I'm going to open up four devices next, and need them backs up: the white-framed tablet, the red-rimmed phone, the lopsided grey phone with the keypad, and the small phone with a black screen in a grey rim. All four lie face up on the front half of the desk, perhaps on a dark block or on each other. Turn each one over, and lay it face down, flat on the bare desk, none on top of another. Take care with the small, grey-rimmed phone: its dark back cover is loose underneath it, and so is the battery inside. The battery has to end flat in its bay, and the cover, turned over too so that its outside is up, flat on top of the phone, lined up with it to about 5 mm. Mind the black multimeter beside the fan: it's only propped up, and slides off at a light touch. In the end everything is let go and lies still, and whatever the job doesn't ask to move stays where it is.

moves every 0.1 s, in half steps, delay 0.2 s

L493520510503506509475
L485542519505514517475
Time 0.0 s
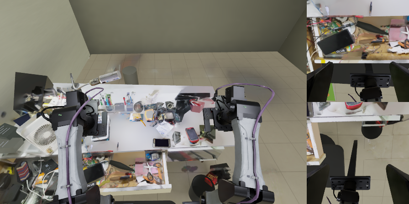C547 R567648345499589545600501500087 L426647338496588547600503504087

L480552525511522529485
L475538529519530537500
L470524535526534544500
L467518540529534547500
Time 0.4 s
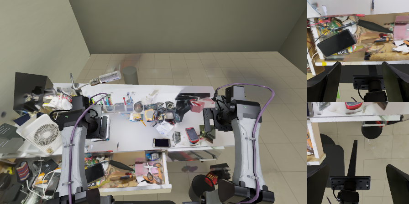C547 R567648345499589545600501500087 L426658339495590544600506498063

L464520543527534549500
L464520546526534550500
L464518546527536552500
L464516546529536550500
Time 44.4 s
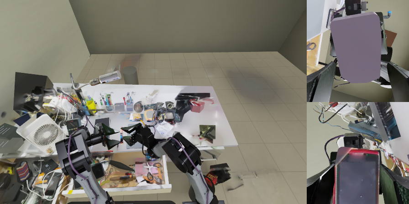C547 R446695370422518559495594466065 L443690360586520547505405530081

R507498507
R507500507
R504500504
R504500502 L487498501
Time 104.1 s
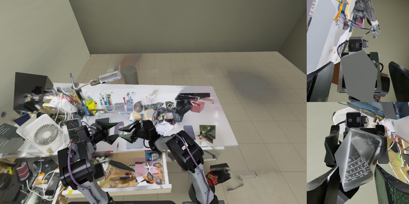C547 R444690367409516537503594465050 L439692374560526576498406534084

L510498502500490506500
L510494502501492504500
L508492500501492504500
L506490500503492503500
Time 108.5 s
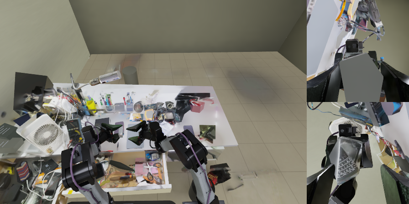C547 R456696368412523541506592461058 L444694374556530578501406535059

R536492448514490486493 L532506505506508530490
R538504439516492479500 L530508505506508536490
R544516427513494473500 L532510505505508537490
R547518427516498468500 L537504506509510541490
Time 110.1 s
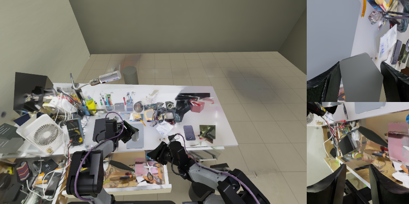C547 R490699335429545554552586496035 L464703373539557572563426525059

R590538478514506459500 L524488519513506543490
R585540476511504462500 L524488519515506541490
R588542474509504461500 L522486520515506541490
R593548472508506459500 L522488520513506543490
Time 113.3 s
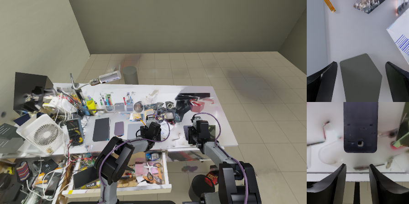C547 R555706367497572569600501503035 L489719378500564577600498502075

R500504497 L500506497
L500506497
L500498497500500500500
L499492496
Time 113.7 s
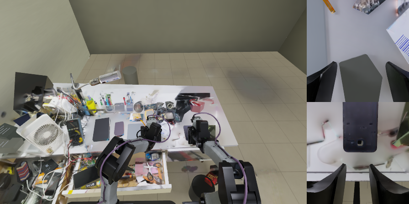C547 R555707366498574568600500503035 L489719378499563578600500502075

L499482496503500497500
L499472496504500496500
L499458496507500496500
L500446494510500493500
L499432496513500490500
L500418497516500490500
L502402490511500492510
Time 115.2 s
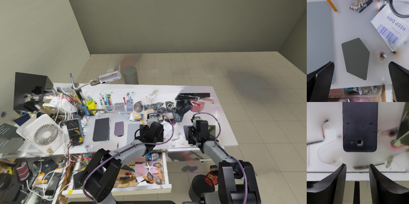C547 R555707366498574568600500503035 L491701368501561580600499499084

L488472464497494497500
L488474467497494497500
L488476467497494497500
L488476467497496497500
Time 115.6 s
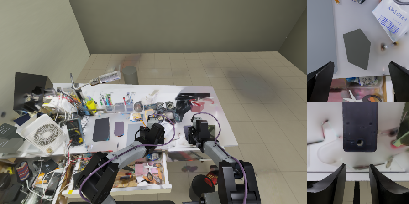C547 R555707366498574568600500503035 L491700364500563578600501499084

L487478466
L486478471499496499500
L488480479
L489482483
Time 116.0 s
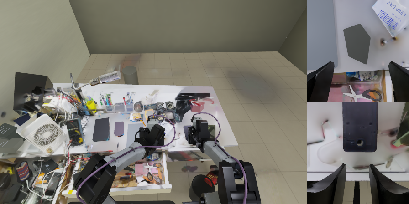C547 R555707366498574568600500503035 L491699361500563577600501499084

L489482486499494496500
L490480487499496496500
L490480487
L493480490
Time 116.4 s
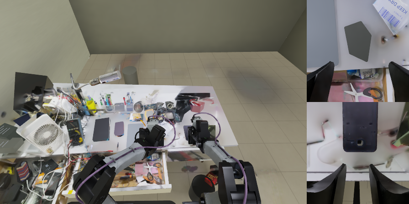C547 R555707366498574568600500503035 L490699360499564577600502500084

L494486494
L497498497
hold
hold
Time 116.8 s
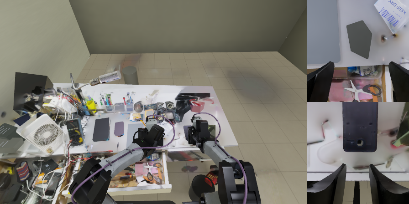C547 R555707366498574568600500503035 L489696359499564577600500501084

hold
hold
R503514503494500500500
R508528506492500500500
R507542504486500500500
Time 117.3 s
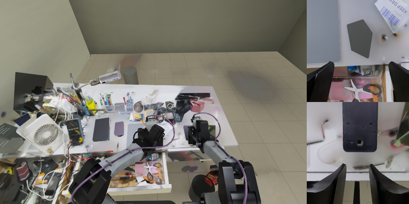C547 R555707366498574567600500503035 L489696358499564577600500501084

R506546500486500500500
R503540500487500501500
R503534503489498500500
R503528503492498500500
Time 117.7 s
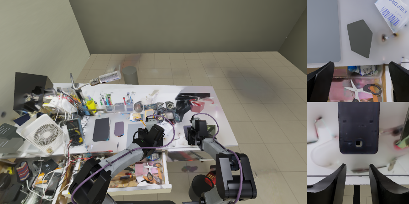C547 R556713367498579562600501502035 L489696358499564577600500501084

R503526500492498500500
R503520500
R503514506
R501506510
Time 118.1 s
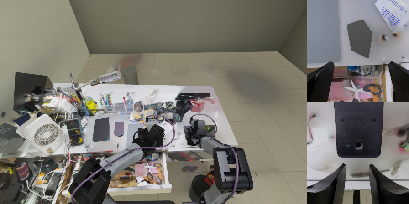C547 R556718367498582558600501502035 L489696358499564577600500501084

R501504513
R501502513
R503504511
R503504509
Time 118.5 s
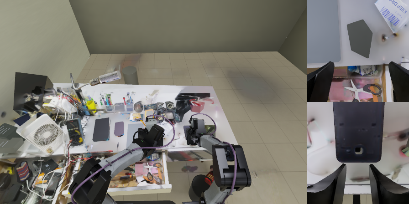C547 R556718369498582557600501502035 L489696358499564577600500501084

R501504507
R501504504
R501506504
R503506500
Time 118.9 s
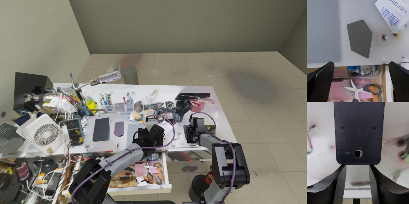C547 R556718371498582558600501502035 L489696358499564577600500501084

R503508497
R502508496
R502508496
R503508494
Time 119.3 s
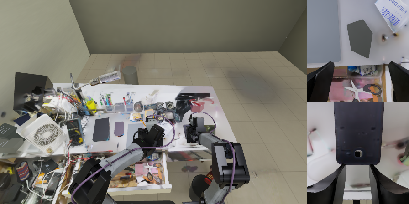C547 R556718372498581558600501502035 L489696359499564577600500501084

R502508493
R502508493
R500508494
R499508493
R499506493
R500506494
R500506494
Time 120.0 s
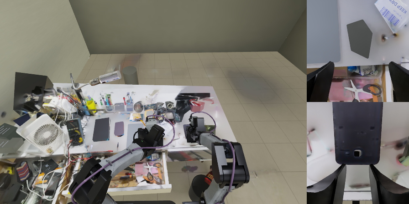C547 R556718372498582558600500503035 L489696359499564577600500501084

R500506494
R497506494
R497504494
R497504494
R499504496
R499504496
R499504496
R499504496
R499504496
R499504496
R499504496
R499504496
R499504496
R499502490
R499498484
R499490476501500501500
R499482470504500502500
R501458472511500500500
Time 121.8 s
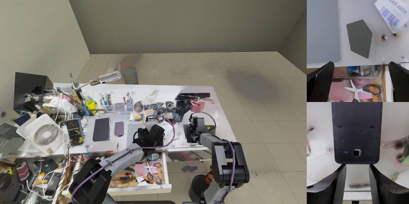C547 R556719371498582557600500503035 L489696359499564577600500501084

R501442472517500500500
R501406472523502500540
R502372476528502501540
R502352465531502501538
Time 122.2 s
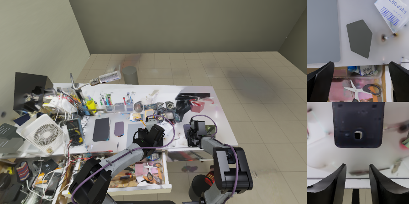C547 R556718365498582557600500503042 L489696359499564577600500501084

R504356446528500501514
R504382438523500500508
R503410439514500500500
R501450458507500499500
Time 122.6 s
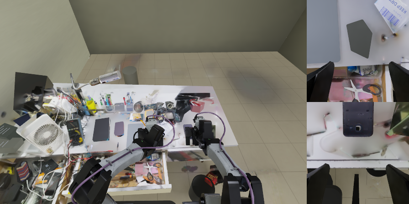C547 R557697360498573569600500503087 L489696359499564577600500501084

R501472475
R500478489
R502476496508500500500
R501472501511500500500
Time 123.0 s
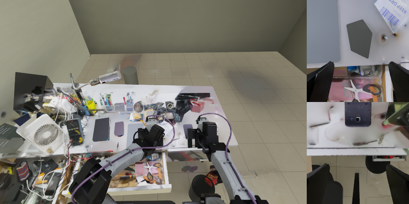C547 R557692354498572569600500502087 L489696359499564577600500501084

R501470504513500499500
R501472504513500499500
R501480504508500500500
R501490504
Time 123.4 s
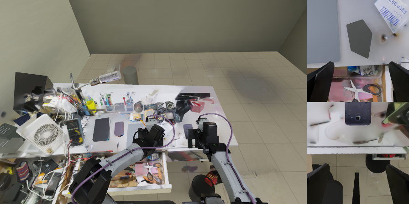C547 R557690353498571570600500502087 L489696359499564577600500501084

R501496504
R500498506
R498498504
R498498504
R498498504
R498498504
R498498504
R498498504
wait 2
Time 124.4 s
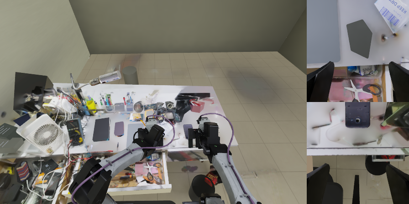C547 R557689353498570572600500502087 L489696359499564577600500501084

hold
hold
hold
hold
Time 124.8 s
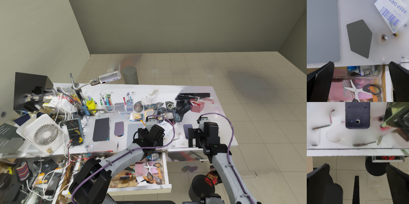C547 R557688353498569572600500502087 L489696359499564577600500501084

hold
hold
hold
hold
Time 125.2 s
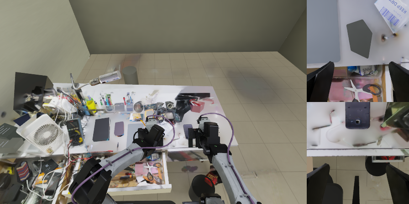C547 R557688353498569572600500502087 L489696359499564577600500501084

hold
hold
hold
hold
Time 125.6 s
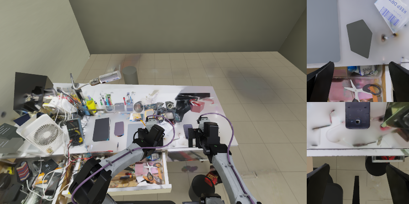C547 R557688353498569572600500502087 L489696359499564577600500501084

hold
hold
hold
hold
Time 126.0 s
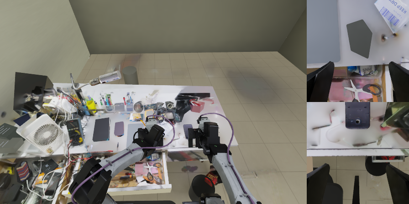C547 R557688353498569572600500502087 L489696359499564577600500501084

done
